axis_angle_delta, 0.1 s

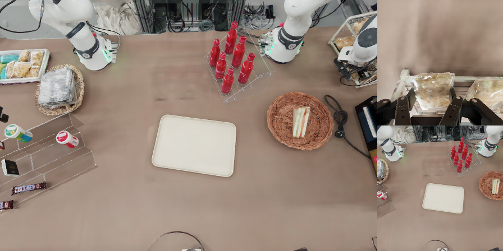R 171 344 53, -13 52 -85, -97 -24 0, 55. Camera 806 -494 950, -37 -3 -93, 0 100 -4

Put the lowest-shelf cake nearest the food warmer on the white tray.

position: 0.1 -0.3 0.6; gripper: 5.4
